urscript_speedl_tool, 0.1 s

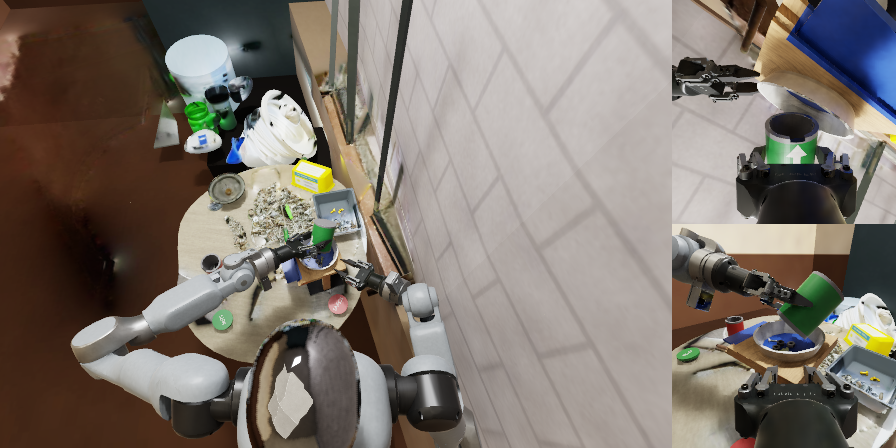R 17 1098 402, -77 39 51, 55 -1 83, 37. L -36 1037 477, 82 24 51, -56 49 66, 71. Camera 1281, 0 89 45, 100 -1 0

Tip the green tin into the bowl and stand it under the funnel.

speedl(in_tool([-0.002, 0.003, -0.004, 0.00, 0.00, 0.00]), a=5) # right
rq_move(164) # right
speedl(in_tool([-0.014, 0.005, 0.001, 0.00, 0.00, 0.00]), a=5) # left
rq_move(179) # left
